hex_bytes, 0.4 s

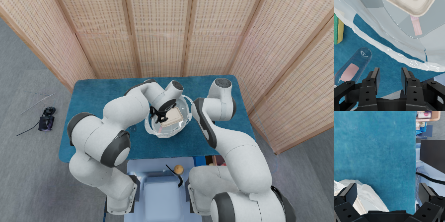R 247 913 455, 0 100 -5, 0 -5 -100, 85. L -61 1011 510, -39 91 -13, 74 23 -63, 31. Camera 1198, 1 87 49, 100 -2 0

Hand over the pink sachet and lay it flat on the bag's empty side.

8008008008008008000038D994C8FC5AFA62525A34
